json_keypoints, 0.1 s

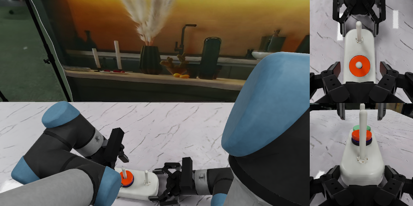R 373 -1 27, 13 90 -42, 99 -14 1, 83. L 384 98 101, -7 -43 -90, -99 14 1, 75. Camera 79 -9 727, 70 0 -71, 0 -100 0
{"right": {"points": [357.7, -108.3, 78.2, 321.8, 6.4, 27.0, 424.1, -7.8, 27.7]}, "left": {"points": [392.1, 149.4, 208.8, 337.2, 104.3, 101.1, 431.2, 91.2, 100.5]}}

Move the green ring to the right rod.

{"right": {"points": [358.0, -108.5, 78.3, 341.8, 3.5, 27.2, 404.7, -5.3, 27.6]}, "left": {"points": [400.9, 202.2, 226.4, 346.8, 156.8, 118.5, 440.8, 143.6, 118.6]}}
